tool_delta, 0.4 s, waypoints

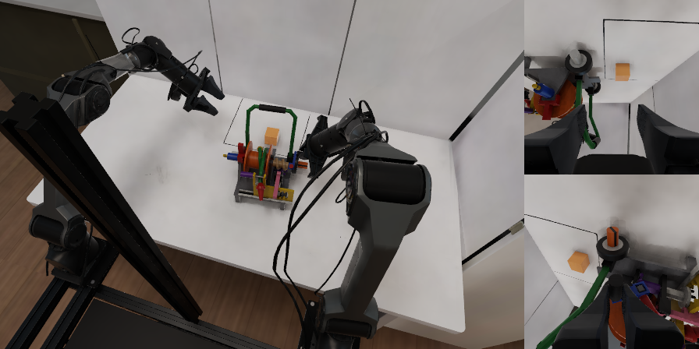R 113 669 537, -37 85 38, -20 32 -93, 15. L -132 643 702, 73 67 -15, 21 -1 98, 60. Camera 799, 0 82 57, 100 0 0

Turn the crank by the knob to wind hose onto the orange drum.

R500499500499500500524 L500500500502500500501
